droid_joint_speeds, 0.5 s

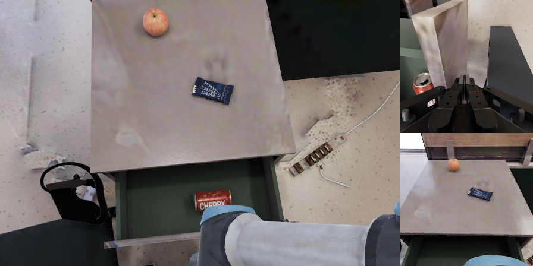R joints -286 -59 155 -160 -85 -16, 109 -193 -125, 21 40 -89, -98 6 -20, 1. Camera 154 18 889, 30 -5 -95, -16 -99 0

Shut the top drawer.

[0.05, 0.05, -0.02, 0.00, 0.16, -0.02, 1.00]
